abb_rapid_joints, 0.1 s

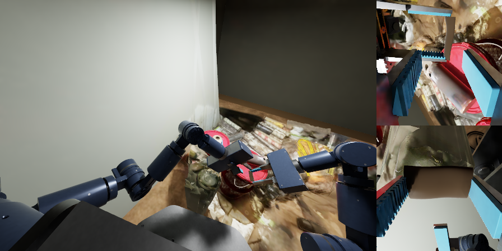R joints 143 -98 83 77 52 -117 -55, 486 -187 154, -11 68 -72, -99 -11 5, 53. L joints 33 112 110 63 -37 -84 -55, 479 -131 200, 19 -73 -66, -18 64 -75, 34. Torso joints 157. Base. Head 18 42. Camera 146 26 695, 71 23 -66, 31 -95 1
T_ROB_R: MoveAbsJ [143.1,-97.8,83.2,76.5,52.0,-116.8,-54.7], vmax, fine, tool0;
T_ROB_R: g_MoveTo 52.8;
T_ROB_L: MoveAbsJ [33.2,111.9,109.8,63.1,-37.3,-83.8,-55.3], vmax, fine, tool0;
T_ROB_L: g_MoveTo 34.2;
Set_torso [156.5];
Set_base [0.0,0.0,0.0];
Set_head [17.9,41.9];

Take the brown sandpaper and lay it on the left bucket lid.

T_ROB_R: MoveAbsJ [146.8,-96.7,83.7,69.5,57.1,-116.1,-61.8], vmax, fine, tool0;
T_ROB_R: g_MoveTo 47.4;
T_ROB_L: MoveAbsJ [32.8,111.6,111.8,62.9,-38.6,-83.0,-56.8], vmax, fine, tool0;
T_ROB_L: g_MoveTo 34.3;
Set_head [17.8,41.8];
